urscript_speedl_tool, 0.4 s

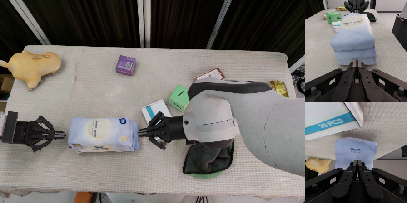R -21 757 180, -89 46 -2, 2 -1 -100, 1. L -314 781 175, 91 42 1, 1 0 -100, 1. Camera 843, 1 93 36, 100 -1 0

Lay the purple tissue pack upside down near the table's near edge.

speedl(in_tool([-0.005, -0.003, 0.038, -0.01, 0.00, 0.00]), a=5) # right
rq_move(254) # right
speedl(in_tool([0.005, 0.000, 0.038, 0.03, 0.00, -0.02]), a=5) # left
rq_move(254) # left
